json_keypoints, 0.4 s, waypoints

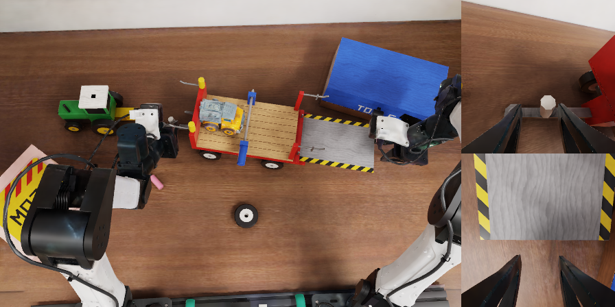R 336 -350 68, 7 34 -94, 98 -20 0, 41. L 432 162 49, 83 -29 -48, -19 -95 26, 39. Camera 23 28 898, 36 -2 -93, -4 -100 0
{"right": {"points": [328.4, -391.0, 180.5, 306.7, -344.3, 67.9, 366.1, -356.5, 67.7]}, "left": {"points": [332.4, 197.6, 106.5, 426.2, 134.2, 56.8, 437.2, 190.3, 41.3]}}

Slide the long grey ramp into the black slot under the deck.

{"right": {"points": [330.1, -388.0, 178.3, 307.3, -340.8, 66.2, 366.3, -353.0, 65.3]}, "left": {"points": [342.7, 189.8, 104.6, 435.6, 125.4, 54.4, 447.2, 182.2, 38.9]}}
